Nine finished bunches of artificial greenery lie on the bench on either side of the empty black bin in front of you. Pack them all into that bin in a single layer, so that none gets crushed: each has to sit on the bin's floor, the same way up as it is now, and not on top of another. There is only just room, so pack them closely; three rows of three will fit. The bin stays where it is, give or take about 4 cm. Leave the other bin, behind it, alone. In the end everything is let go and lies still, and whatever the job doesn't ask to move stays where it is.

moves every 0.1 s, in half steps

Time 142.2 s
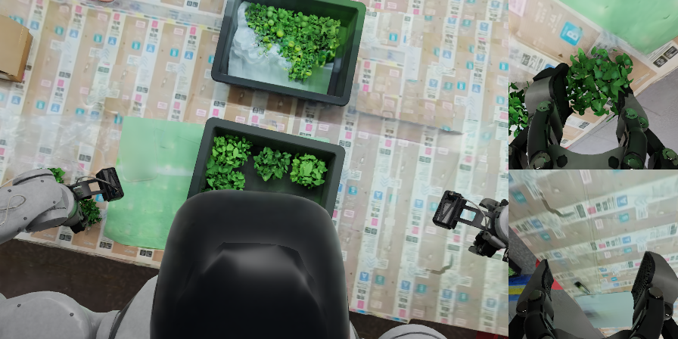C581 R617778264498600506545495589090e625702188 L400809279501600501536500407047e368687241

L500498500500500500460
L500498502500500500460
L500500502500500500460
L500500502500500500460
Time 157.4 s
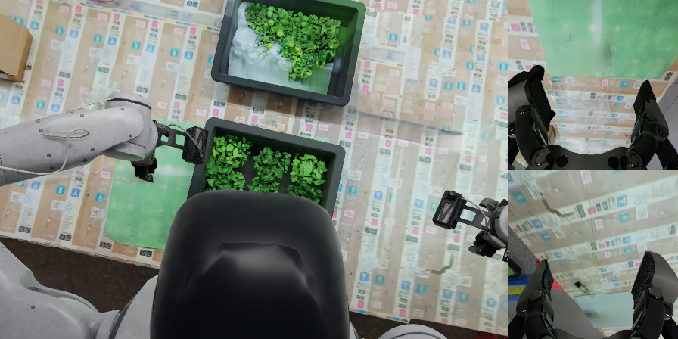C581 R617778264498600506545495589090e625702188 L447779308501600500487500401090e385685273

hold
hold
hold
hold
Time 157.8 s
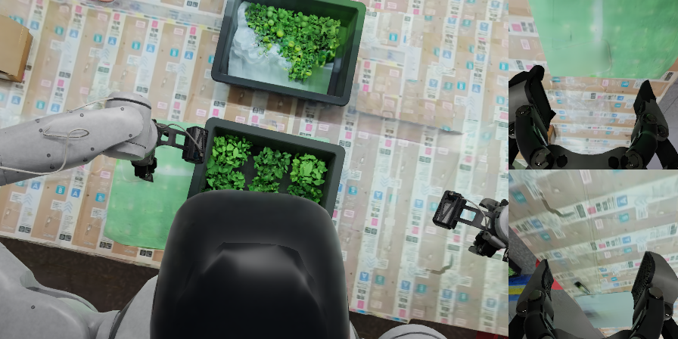C581 R617778264498600506545495589090e625702188 L447779308501600500487500401090e385685273

hold
hold
hold
hold
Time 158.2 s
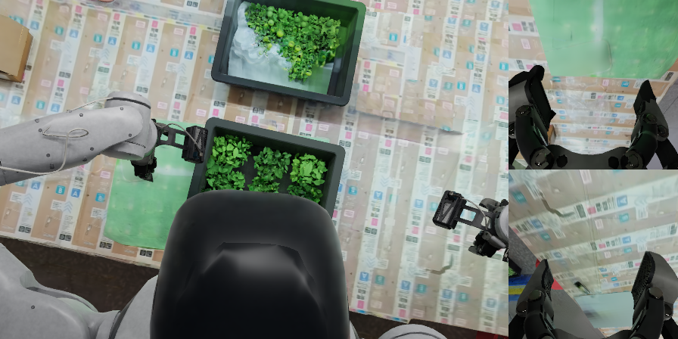C581 R617778264498600506545495589090e625702188 L447779308501600500487500401090e385685273

hold
hold
hold
hold
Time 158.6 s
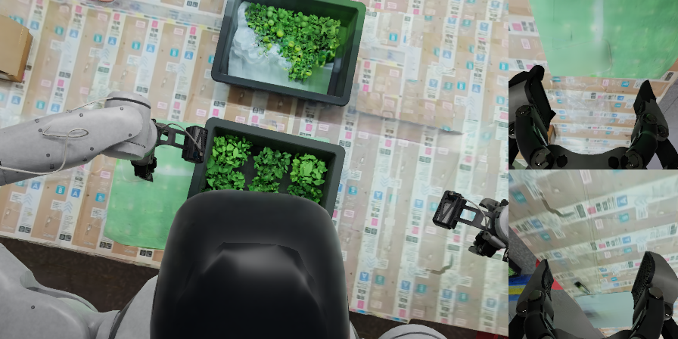C581 R617778264498600506545495589090e625702188 L447779308501600500487500401090e385685273

done
